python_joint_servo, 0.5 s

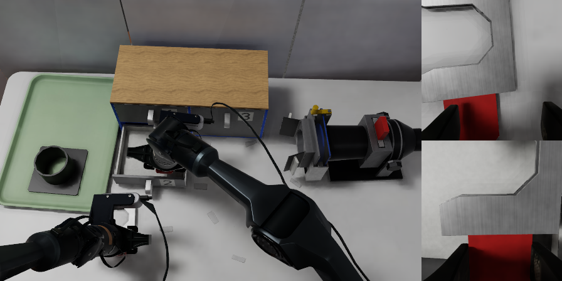R joints 49 143 -127 -6 65 54, 364 110 67, 18 15 -97, -2 -99 -15, 40. L joints -30 88 -19 5 9 -37, 195 190 40, 26 -15 -96, 0 -99 16, 55. Camera -17 -7 956, 44 1 -90, 3 -100 0
right.servo_j([0.856, 2.504, -2.224, -0.113, 1.140, 0.943])
right.gripper.move(0.040)
left.servo_j([-0.527, 1.533, -0.338, 0.085, 0.156, -0.646])
left.gripper.move(0.055)

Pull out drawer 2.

right.servo_j([0.861, 2.505, -2.228, -0.131, 1.147, 0.966])
right.gripper.move(0.000)
left.servo_j([-0.643, 1.541, -0.371, 0.432, 0.361, -1.131])
left.gripper.move(0.056)
